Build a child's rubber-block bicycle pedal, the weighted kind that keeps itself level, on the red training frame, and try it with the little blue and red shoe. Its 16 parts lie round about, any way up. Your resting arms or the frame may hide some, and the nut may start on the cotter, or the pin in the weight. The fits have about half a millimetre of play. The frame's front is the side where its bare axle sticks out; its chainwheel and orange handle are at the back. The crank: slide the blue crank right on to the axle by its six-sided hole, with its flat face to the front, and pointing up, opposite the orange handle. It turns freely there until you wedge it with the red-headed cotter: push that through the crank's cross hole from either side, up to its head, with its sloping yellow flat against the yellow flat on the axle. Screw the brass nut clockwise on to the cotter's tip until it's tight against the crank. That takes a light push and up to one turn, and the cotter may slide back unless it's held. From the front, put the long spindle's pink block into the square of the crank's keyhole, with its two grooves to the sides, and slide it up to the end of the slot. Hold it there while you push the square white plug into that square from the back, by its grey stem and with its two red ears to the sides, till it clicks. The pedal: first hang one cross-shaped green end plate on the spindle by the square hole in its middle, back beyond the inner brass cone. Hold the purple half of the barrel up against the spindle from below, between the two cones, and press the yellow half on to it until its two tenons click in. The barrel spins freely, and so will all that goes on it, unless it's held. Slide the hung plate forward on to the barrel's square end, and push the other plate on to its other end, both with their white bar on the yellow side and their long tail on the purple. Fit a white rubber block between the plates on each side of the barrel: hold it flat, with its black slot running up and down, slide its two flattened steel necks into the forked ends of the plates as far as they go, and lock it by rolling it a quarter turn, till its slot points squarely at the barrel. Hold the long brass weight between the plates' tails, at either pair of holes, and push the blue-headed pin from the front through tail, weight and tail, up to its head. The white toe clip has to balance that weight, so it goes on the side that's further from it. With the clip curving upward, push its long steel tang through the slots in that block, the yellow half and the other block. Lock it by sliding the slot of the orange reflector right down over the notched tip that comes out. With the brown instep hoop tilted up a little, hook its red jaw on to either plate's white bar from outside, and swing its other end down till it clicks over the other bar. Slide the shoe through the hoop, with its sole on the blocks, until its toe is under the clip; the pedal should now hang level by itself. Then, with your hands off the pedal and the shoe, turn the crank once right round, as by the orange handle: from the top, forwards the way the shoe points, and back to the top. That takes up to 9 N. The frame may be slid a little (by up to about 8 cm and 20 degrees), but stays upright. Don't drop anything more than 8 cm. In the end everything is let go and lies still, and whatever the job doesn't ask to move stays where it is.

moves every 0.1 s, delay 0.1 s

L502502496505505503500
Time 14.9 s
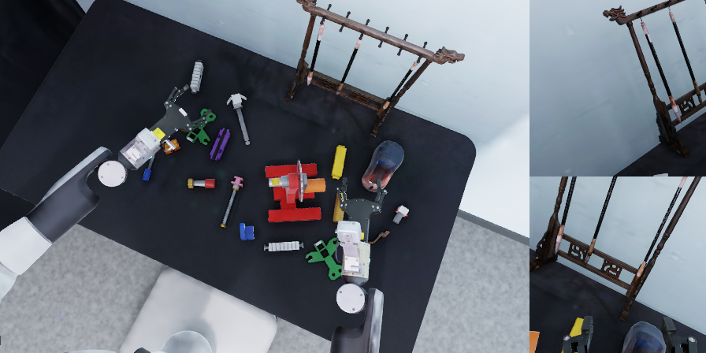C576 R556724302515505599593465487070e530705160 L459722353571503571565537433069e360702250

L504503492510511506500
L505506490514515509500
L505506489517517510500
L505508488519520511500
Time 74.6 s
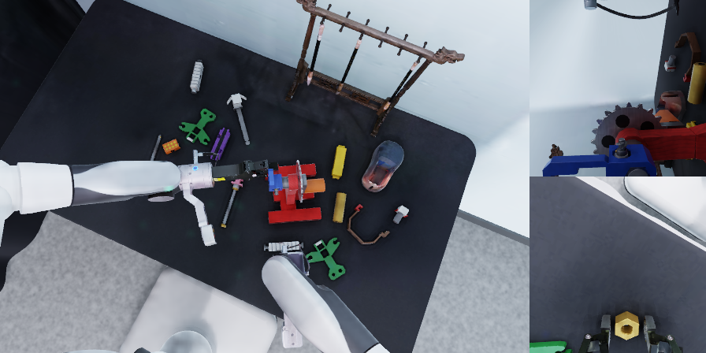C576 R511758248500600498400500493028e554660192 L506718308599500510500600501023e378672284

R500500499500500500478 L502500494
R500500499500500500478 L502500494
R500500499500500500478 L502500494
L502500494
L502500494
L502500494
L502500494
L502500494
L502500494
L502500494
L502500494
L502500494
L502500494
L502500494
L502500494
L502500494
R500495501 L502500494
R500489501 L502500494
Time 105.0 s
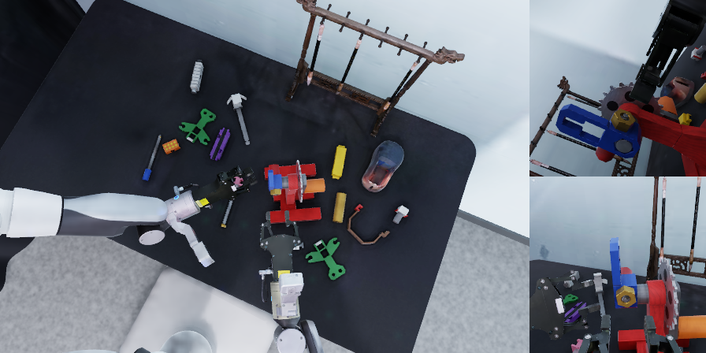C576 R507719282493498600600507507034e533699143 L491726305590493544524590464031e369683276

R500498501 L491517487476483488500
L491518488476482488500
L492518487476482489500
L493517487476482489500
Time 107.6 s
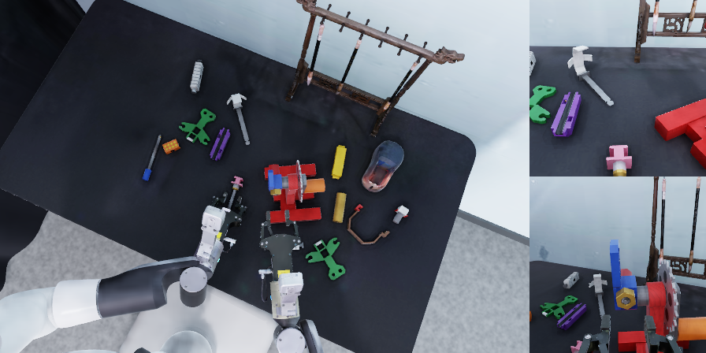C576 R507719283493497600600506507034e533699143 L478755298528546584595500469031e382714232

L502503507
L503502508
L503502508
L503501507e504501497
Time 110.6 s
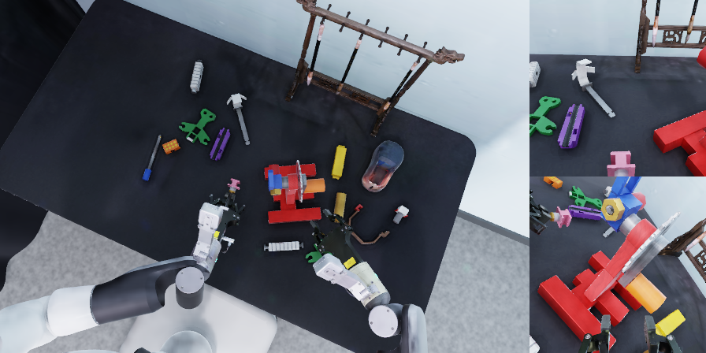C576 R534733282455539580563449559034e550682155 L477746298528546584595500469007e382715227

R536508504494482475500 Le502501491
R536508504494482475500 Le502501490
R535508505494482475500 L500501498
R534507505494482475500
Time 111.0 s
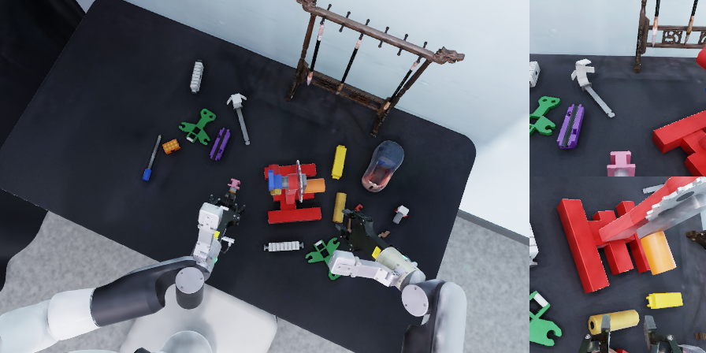C576 R548738281454563563523440577034e553679167 L477746298528547584595500469007e382715225

R533507505494482475500
R532507504493482475500
R532508504493482475500
R531507504494482476500
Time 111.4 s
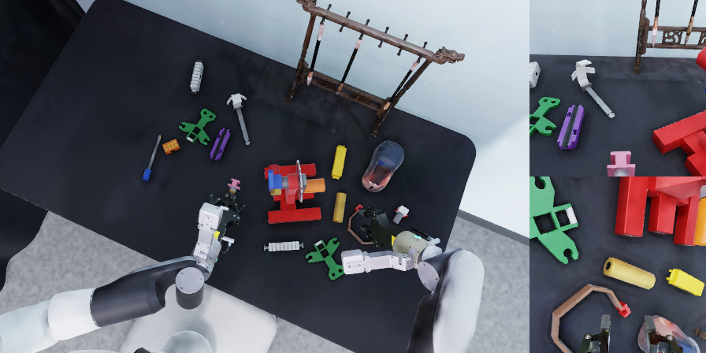C576 R561743282468584544479448583034e553674181 L477746298528546584595500469007e382715225

R530507504494482476500
R529508503494481475500
R528508504494481475500
R526508502494483478500
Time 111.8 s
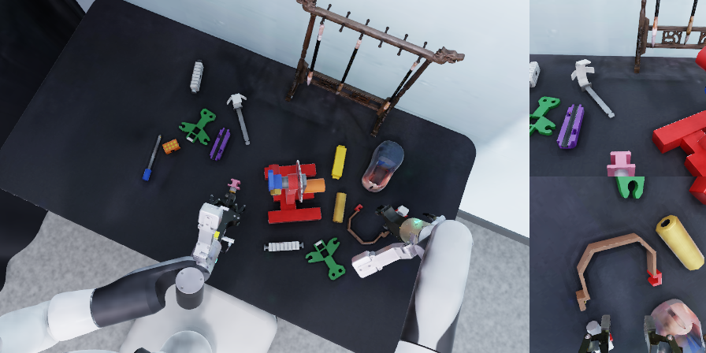C576 R574747282491595530441471576034e551670192 L477746298528546584595500469007e382715225

R523507502494484480500
R520506501495487482500 Le501501494
R516505501496489485500 Le501501494
R508503500497494492500e500493504
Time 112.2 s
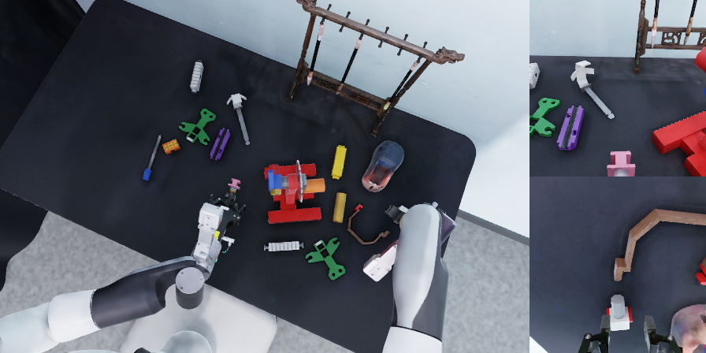C576 R584749283513596523422496562034e549668197 L477746298528546584595500469008e383715224

Re501494503
R502499500
R502501499
hold
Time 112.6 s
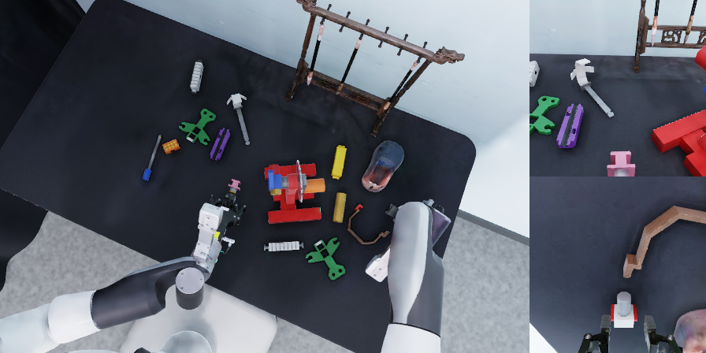C576 R585750284516596522419500559034e549667198 L478746298528546584595499469008e383715223

R501501499
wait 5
R502507500
R503513500500499500500
R501512499
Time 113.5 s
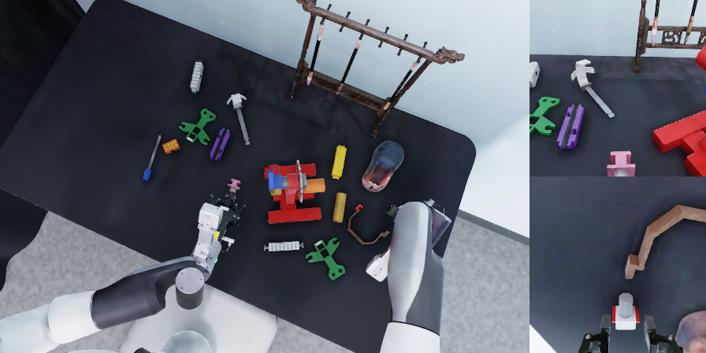C576 R586751284516596522419500559034e549667199 L477746298528546584595500469008e383716223

R500511499
R500510501
R500510501
R500509501
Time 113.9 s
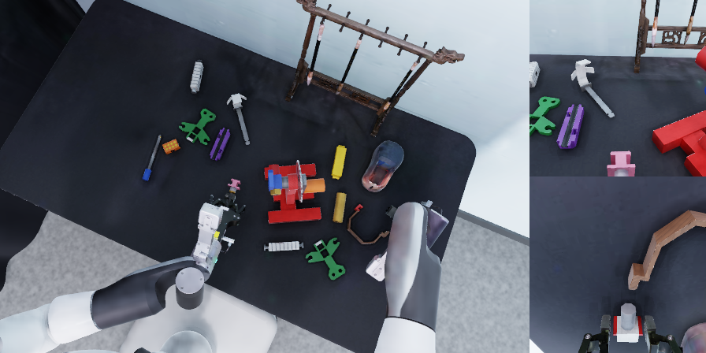C576 R586755284516596522419500559034e547668201 L477746298528546584595500469008e383716223

R500507500e498496506
R500507500e498496506
R503505501
R501504502
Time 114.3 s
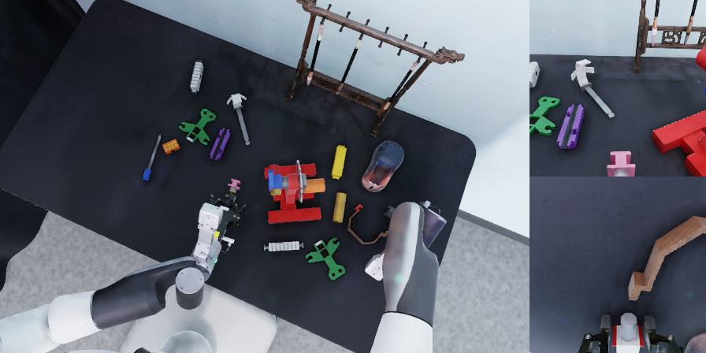C576 R587758284516596522419500559034e546667203 L477746298528546584595500469008e383716223

R500502501
hold
hold
hold
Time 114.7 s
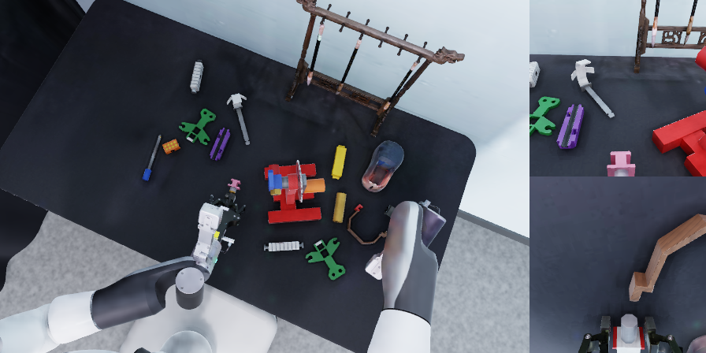C576 R587759285516596522419501559034e545667204 L477746298528546584595500469008e383716223

hold
R499501500500500501465
R499501500500500501465
R500500500500500500477
R500500500500500500486
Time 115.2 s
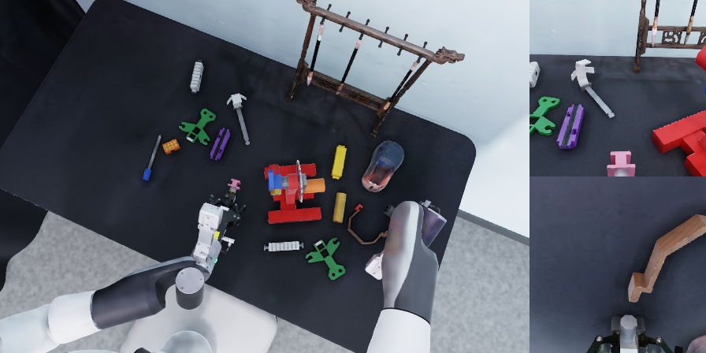C576 R587759285516596522419500559015e545667204 L477746298528546584595500469008e383716223

R500500500500500500486
R500500499500500500486
hold
hold
hold
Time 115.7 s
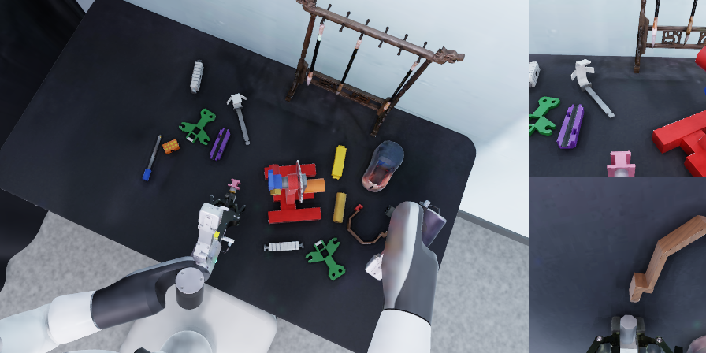C576 R587759284516596522419500559015e546667204 L477746298528546584595500469008e382715224

hold
R499493500 L502493500500508500493
R498486500501500501490 L504485501500515501493
R493478502504501505490 L502478503502521501493
R488474502506503508490 L505472504502524501492
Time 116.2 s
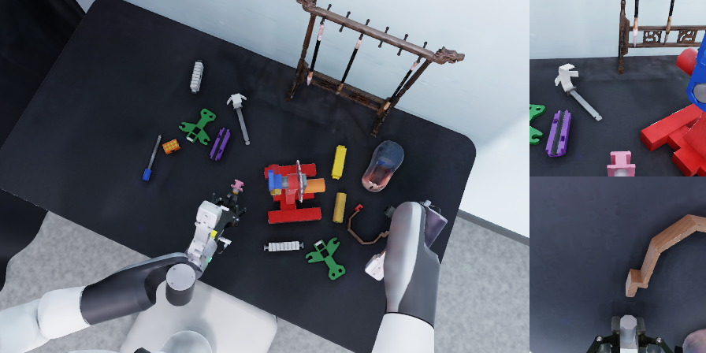C576 R585756284514596522419498559015e547666201 L479743297540547578589499454008e376714228

R480470502510505513490 L504468506503528502493
R473468503513505517490 L505464507503530501492
R467470501516507520490 L502463508504530502493
R461472501518508523490e515497457 L504463508504531502493
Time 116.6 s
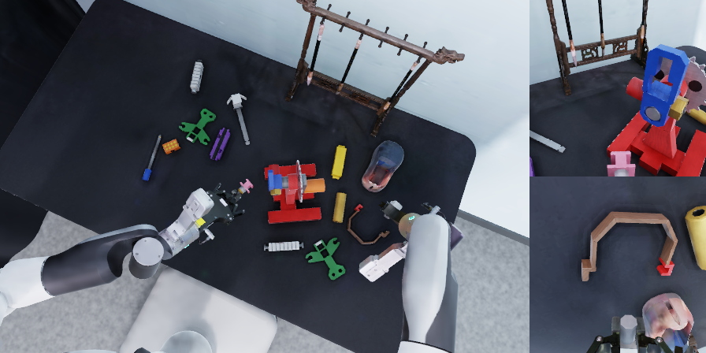C576 R575743287496592538427471562015e554665189 L483731296569547555562501422008e362705243

R459474499518508525490e512499457 L504464509503530502493
R460474498517508525490 L504465511504528502493
R458474500518508525490 L505471510503523501493
R458475500518508525490 L506476510503519501492
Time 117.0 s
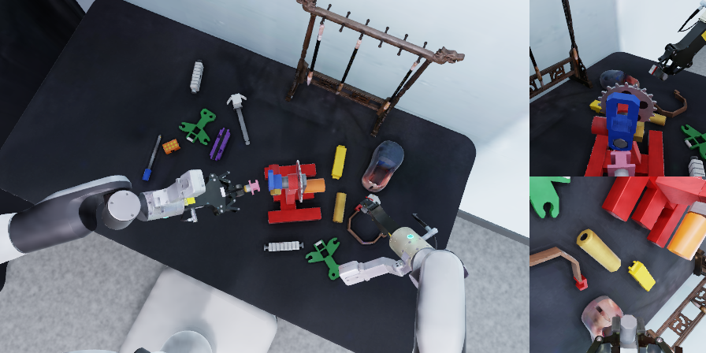C576 R557731289471572563452432556015e558665173 L486718296585548521523503403007e354691261

R457476499517508525490 L508483508502513501493
R457476499517508525490 L509487508502508500493
R459478499516507523490 L506494504501504500493
R461481498515506522490 L502497503
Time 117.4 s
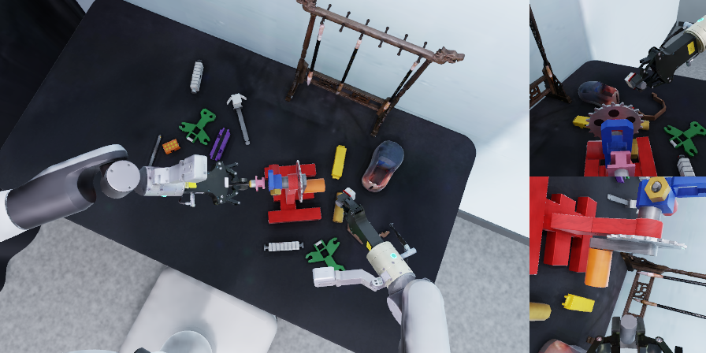C576 R540718291460539583488408537015e557668162 L489713297587548507505505400007e356685268

R467483499513505519490
R471487499510504515490
R483493500505502508490
R492499499501500503490
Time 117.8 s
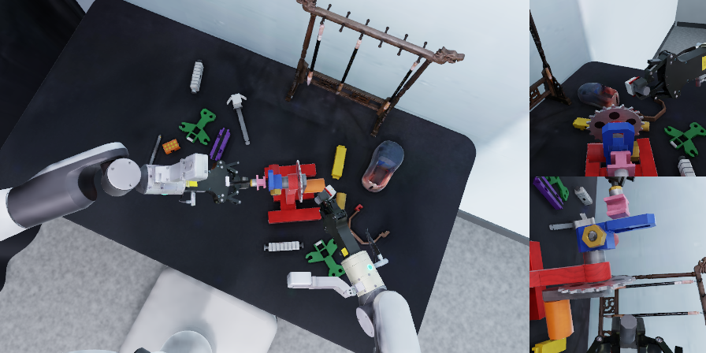C576 R529711291460514591512403521015e556671158 L489712298587548507505505400007e357685268

hold
hold
hold
L503500500500498500493
L505500501
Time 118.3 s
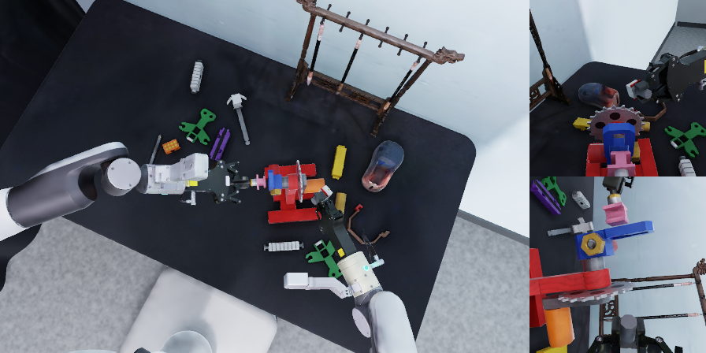C576 R528711291460513591514403520015e556672158 L489712298587548507505506400007e357685269

L507499498500499499493
L505500499
L504501500
L503501501
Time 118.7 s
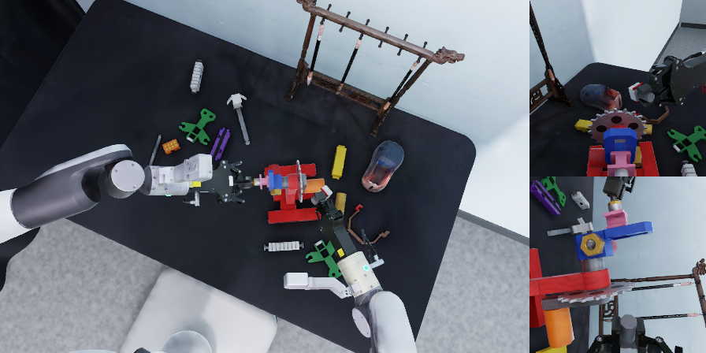C576 R527711291460513591514403520015e556672158 L491712298587548508507506400007e359686269

L503500501
hold
hold
hold
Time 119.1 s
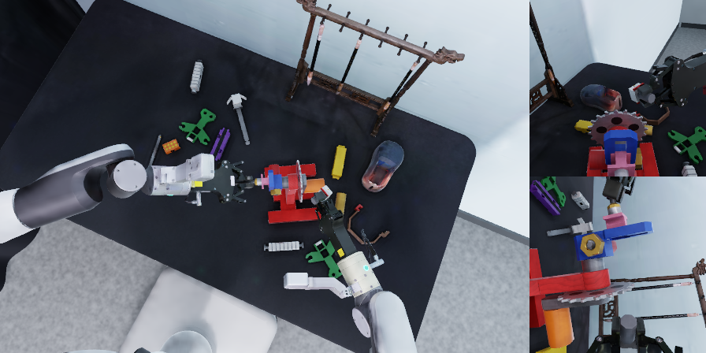C576 R527711291460513591514403520015e556672158 L492712298587548509507506400007e360687269

hold
L502500500
L504500500500499501493
L506499500
L506500499
L505500500
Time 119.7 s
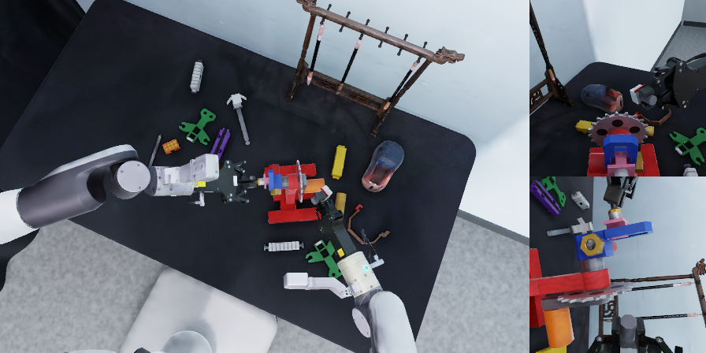C576 R527711291460513591514403520015e556672158 L493712298587549509508506400007e361687269

L504500500
L502500500
hold
hold
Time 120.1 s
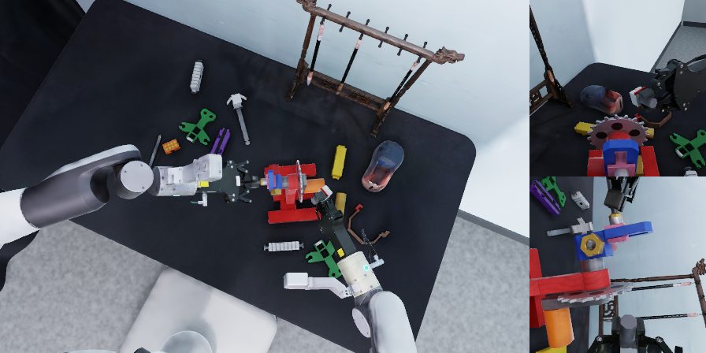C576 R527711291460513591514403520014e556672158 L495712298587549509508506400007e362688270

hold
L500498500
L500497500
L500496500
L500495499
L500496499
L500497500
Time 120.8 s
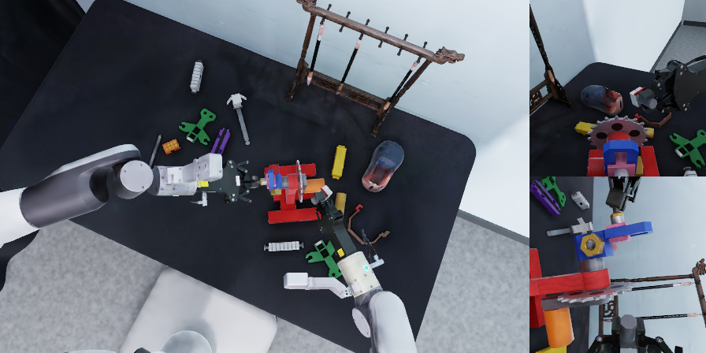C576 R527711291460513591514403520014e556672158 L494712298587549509508506400007e362687270

L500498500
L500498500
L500498500
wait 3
L500498500
L500496500
L500494500
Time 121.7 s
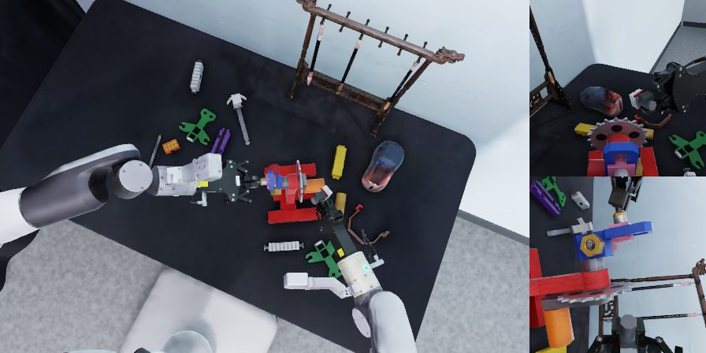C576 R527711291460513591514403520014e556672158 L495711298587549509508506400008e362687270

L500493500
L500493500
L500493499
L500494499
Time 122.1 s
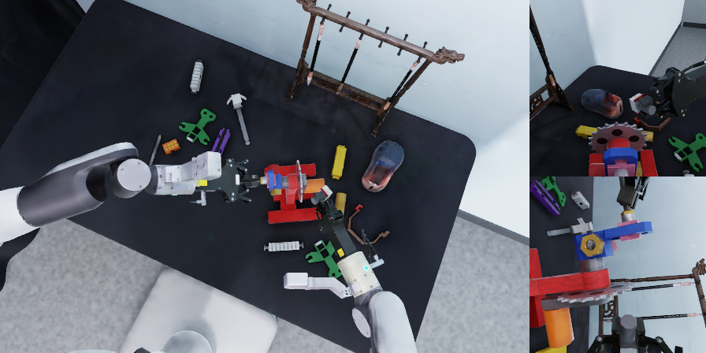C576 R527711291460513591514403520014e556672158 L494708298587549509508506400008e362687270

L500494499
L500495500
L501496500
L501498500
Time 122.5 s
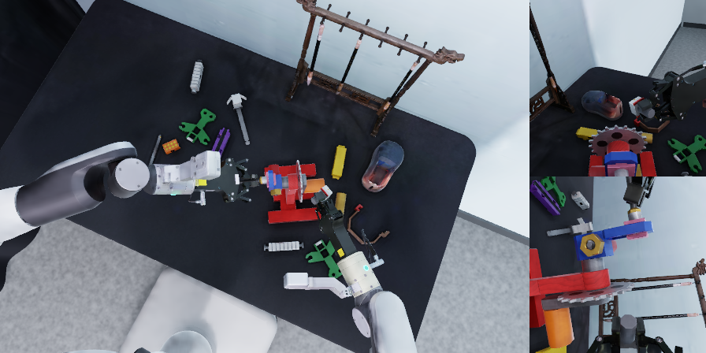C576 R527711291460513591514403520014e556672158 L494706298587549509508506400008e363687271

L501498500
L501498500
L501498500
L501498500
L501498500
L501498500
L501498499
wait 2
R501500499505496496490
R502499499509492491490
R504500500511488488490
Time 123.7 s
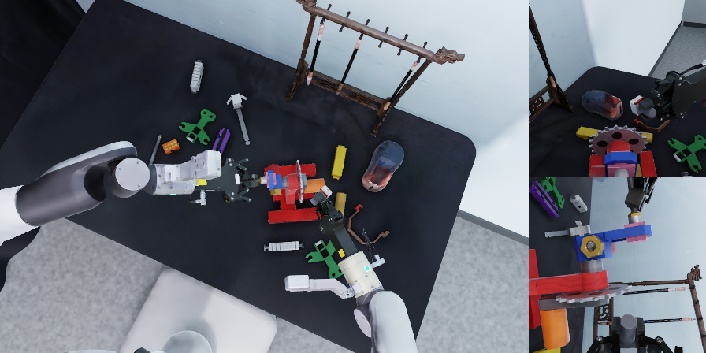C576 R527711290456510589509402516014e556672159 L494706298587549509508506400008e363686271

R503497501513486486490
R504496502514485482490
R502496502515483480490
R502494503515483479490
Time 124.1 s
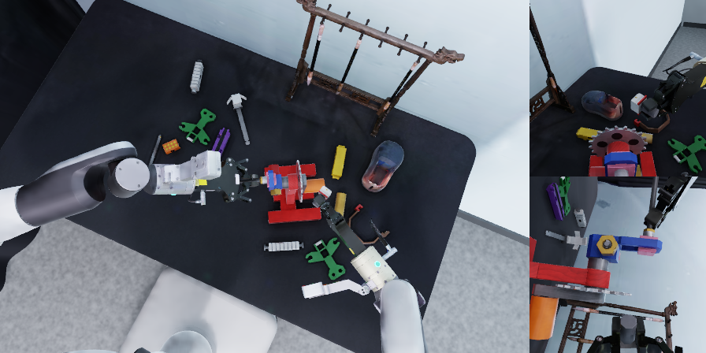C576 R527710289439506579484401496014e555674166 L495706298587549510508506400007e363687271

R500494504515483479490
R499492505514483478490
R499492506513483478490
R498491506513483477490
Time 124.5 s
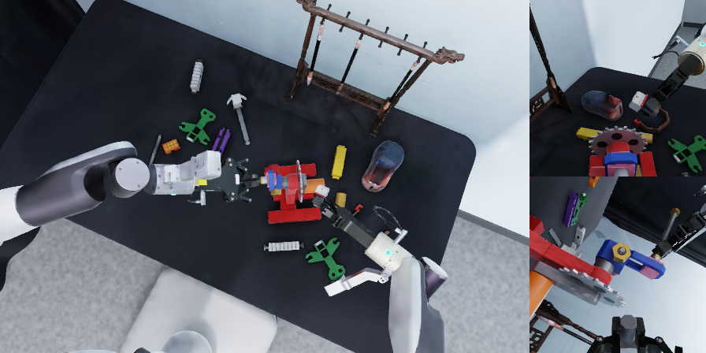C576 R527709289424513563459414469014e555672177 L495706298587549510508506400007e363687271

R497492506513483476490
R496491506512482476490
R496491506511482476490
R495490507511482476490
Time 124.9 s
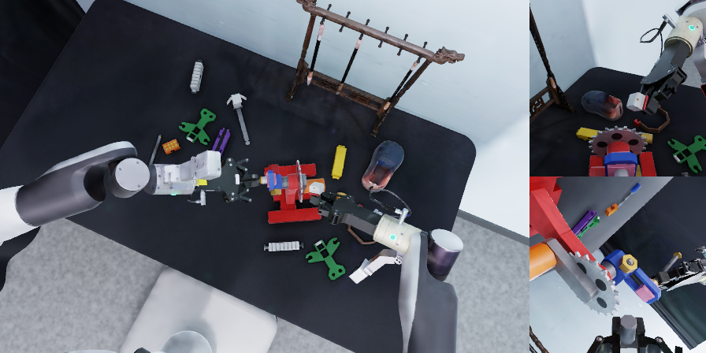C576 R525708290417532546445438443014e554665188 L495706298587549510508506400007e363687271

R495490507510482475490
R495490508509482475490
R494490508509481476490
R494491508508481476490
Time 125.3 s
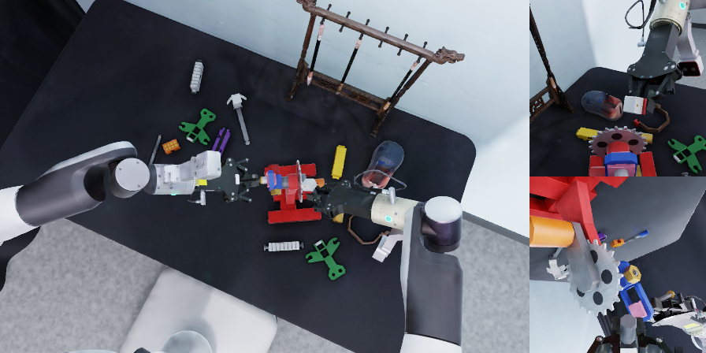C576 R523706292422555530447467422014e553656196 L495706298587549509508506400007e363687271

R496491507508481475490
R495490508508479475490
R493490508506479475490e483461522
R495490509506479475490
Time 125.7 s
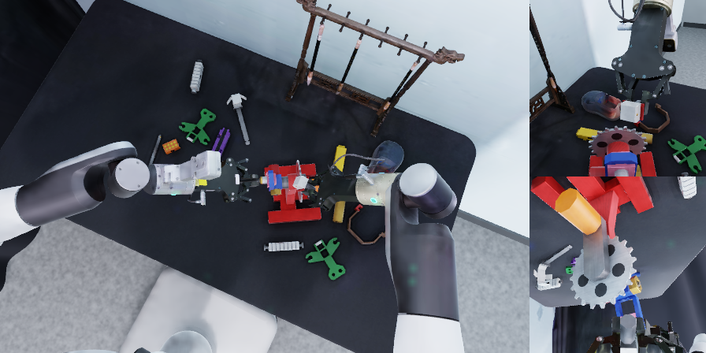C576 R521704294438577516464491407014e548642205 L495706298587549509508506400007e363687271

R494491510506478476490
R494493509504479478490e475469520
R495492509503481480490
R498492509503484483490
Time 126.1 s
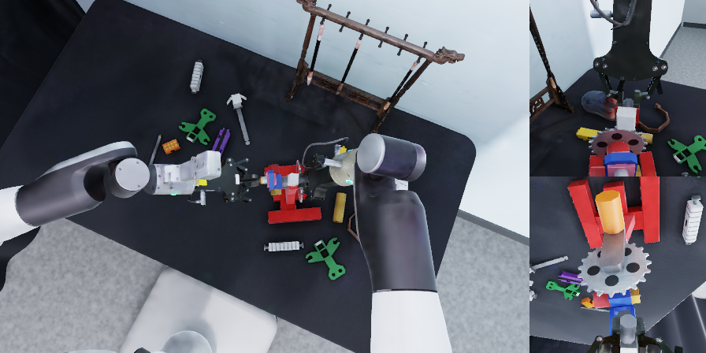C576 R519701297462592507494504400014e540630213 L495706298587549509508506400007e363687271

R498494507503486486490
R500496504501493492490
R499498503501498497490e492491503
R501499502e495493501
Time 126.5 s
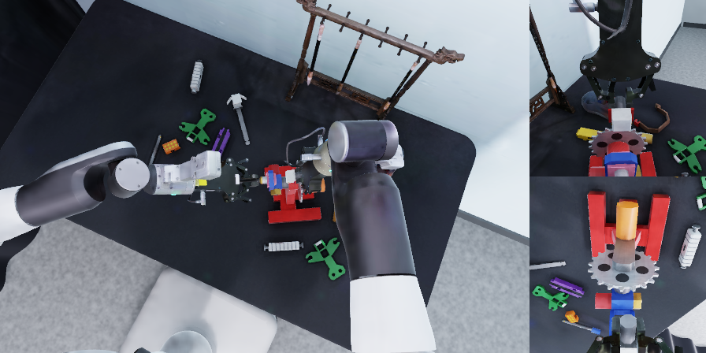C576 R518700299476597504510507401014e534625217 L495706298587549509508506400007e363687271

R502498501
hold
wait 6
R497507501500501501490
R494514501
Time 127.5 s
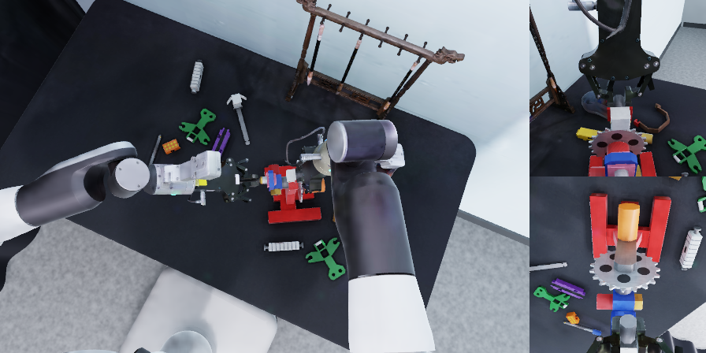C576 R518700299477597505510508401015e533623217 L495706298587549509508506400007e363687271

R492520500499501502490
R493519500e493499505
R496513500499501501490e493496504
R501507500
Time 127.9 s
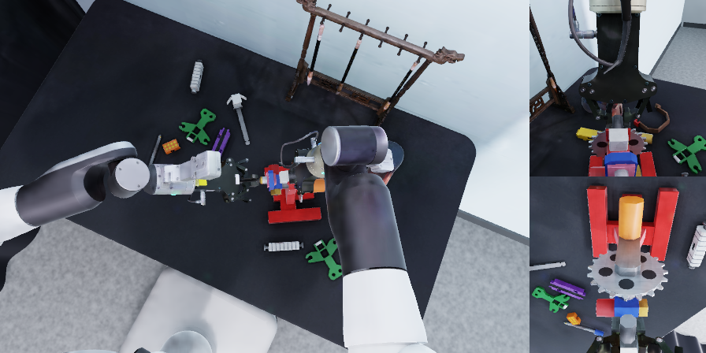C576 R515706300474597505508507401015e532625218 L495706298587549509508506400007e363687271

R499506501
R499508500
R499509499
R499509499
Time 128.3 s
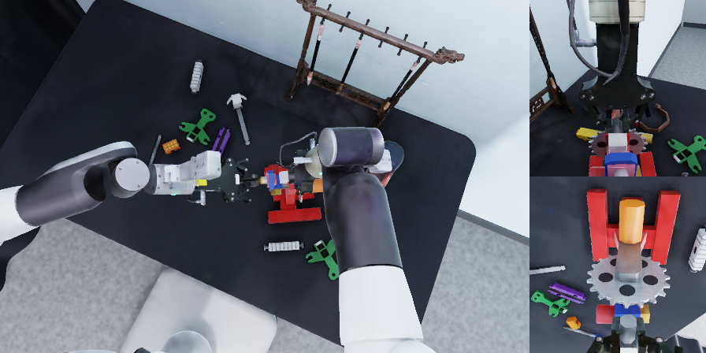C576 R515709300475597505508507401015e531625219 L495706298587549509508506400007e363687271

R498509499
R498509499
R499508499
R500506499
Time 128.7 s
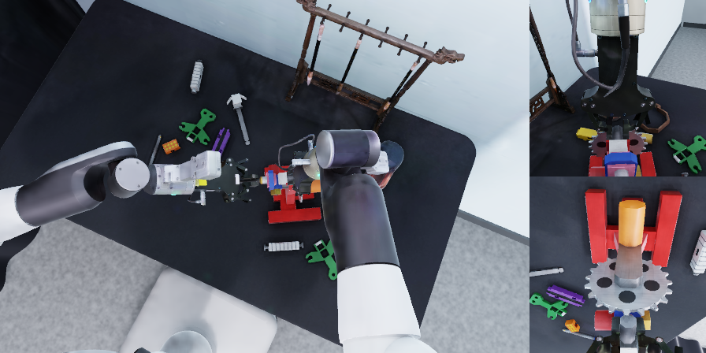C576 R514711300475597505508507401015e531626220 L495706298587549509508506400007e363687271

R500503499
hold
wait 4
R499502499
R499503499501501500490
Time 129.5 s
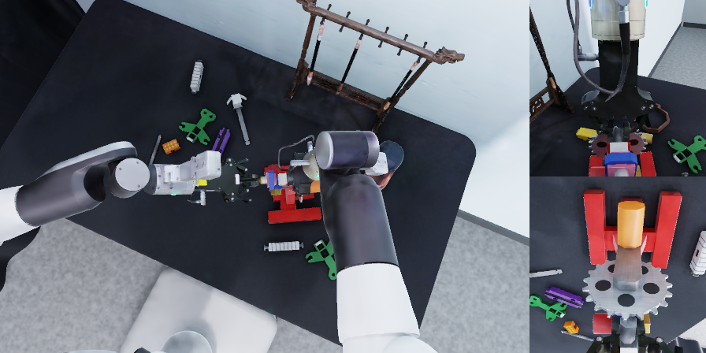C576 R514712300475597505508507401015e531626220 L495706298587549509508506400007e363687271

R499503499
R500502500
R499501501
R498502500
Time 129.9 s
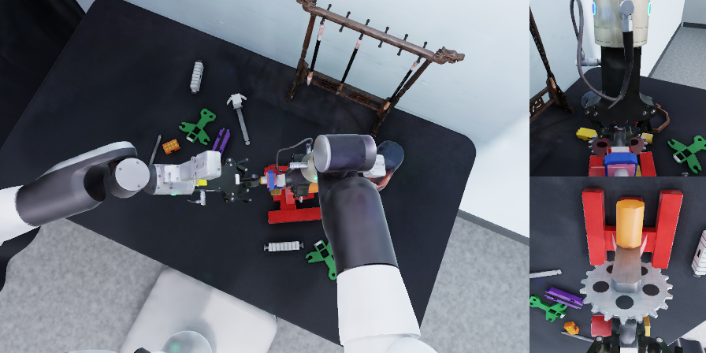C576 R513714300475597506507508401015e532626219 L495706298587549509508506400007e363687271

R498502500
R498501500
R497500500
R496499500
